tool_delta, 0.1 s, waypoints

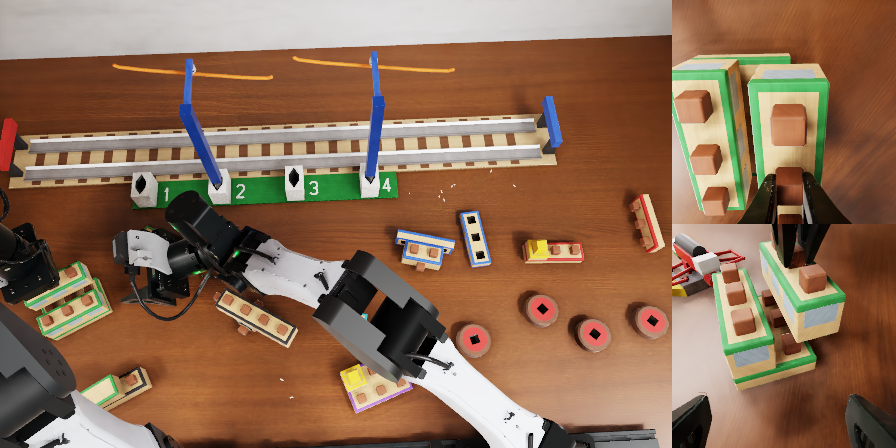R -331 849 249, -91 36 -20, -21 2 98, 66. L -438 816 238, 1 100 -1, -50 2 87, 13. Camera 899, 0 93 37, 100 0 0

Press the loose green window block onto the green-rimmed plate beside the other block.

R500500500500501500499 L500493507502500500487
